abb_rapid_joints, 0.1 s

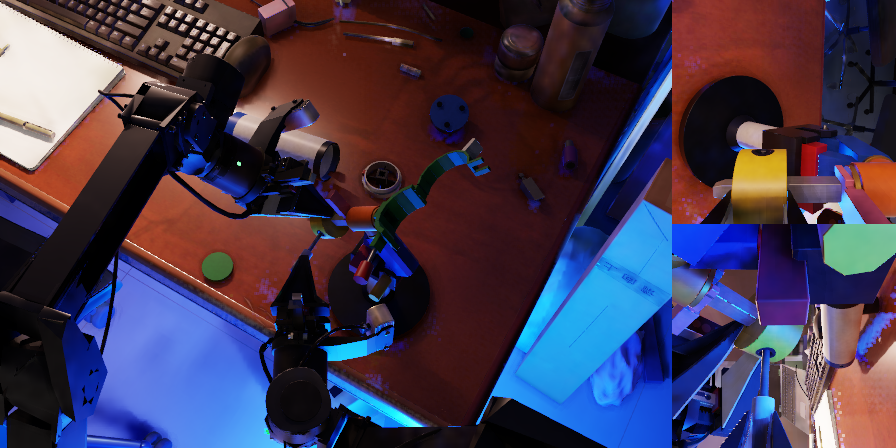R joints 64 123 62 64 64 87, 351 63 137, 100 1 0, 0 1 -100, 10. L joints -17 125 119 -68 46 -1, 417 48 151, -6 -73 -68, -34 -62 70, 24. Camera 2 -4 879, 48 4 -88, 2 -100 -3
T_ROB_R: MoveAbsJ [64.4,122.7,61.6,64.3,63.8,87.1], vmax, fine, tool0;
T_ROB_R: g_MoveTo 10.4;
T_ROB_L: MoveAbsJ [-16.6,125.4,118.7,-68.4,46.0,-0.8], vmax, fine, tool0;
T_ROB_L: g_MoveTo 23.9;

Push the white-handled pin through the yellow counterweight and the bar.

T_ROB_R: MoveAbsJ [64.3,123.3,61.9,64.5,64.1,87.1], vmax, fine, tool0;
T_ROB_R: g_MoveTo 0.0;
T_ROB_L: MoveAbsJ [-16.4,126.1,119.3,-69.3,46.2,-0.8], vmax, fine, tool0;
T_ROB_L: g_MoveTo 0.0;
